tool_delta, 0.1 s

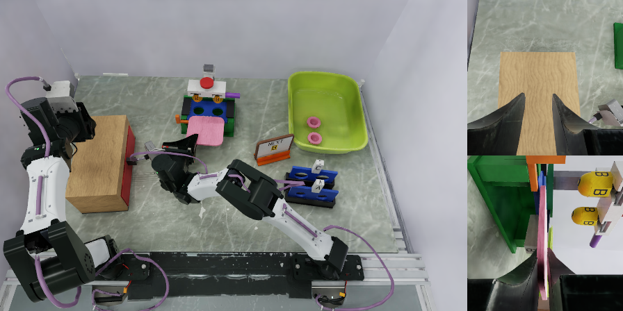R -100 867 581, 11 7 99, 0 -100 7, 6. L -387 728 528, 0 46 89, 99 -9 5, 31. Camera 946, 3 86 51, 100 -4 0

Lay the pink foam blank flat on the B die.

R501500507500500500494 L500500500500500500499
